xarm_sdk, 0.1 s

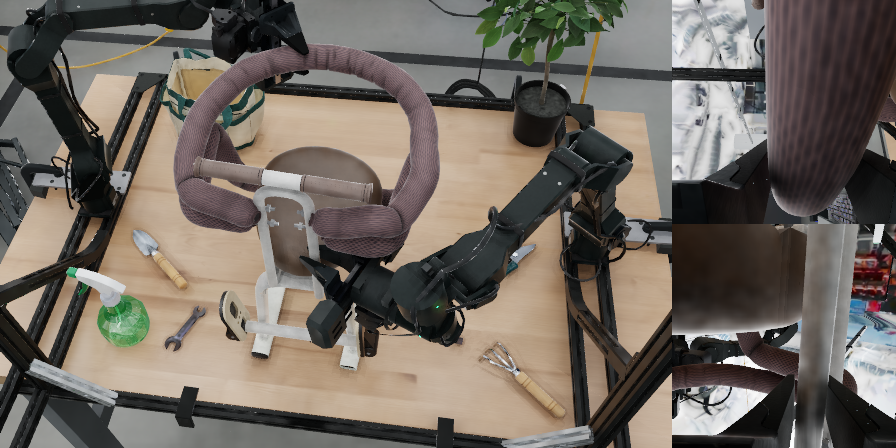R -261 -12 313, 43 90 -8, -90 43 -6, 14. L 6 37 412, -68 -73 -4, 0 6 -100, 33. Camera -750 -133 1055, 59 10 -80, 14 -99 -3
right.set_servo_cartesian([-261.3, -12.4, 313.0, -143.2, 84.4, -78.8])
right.set_gripper_position(149)
left.set_servo_cartesian([6.1, 36.5, 412.2, -92.4, -2.6, 137.1])
left.set_gripper_position(346)

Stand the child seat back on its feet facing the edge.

right.set_servo_cartesian([-262.7, -13.7, 309.7, -148.1, 85.0, -83.6])
right.set_gripper_position(0)
left.set_servo_cartesian([8.6, 36.5, 407.4, -92.1, -1.9, 137.4])
left.set_gripper_position(0)
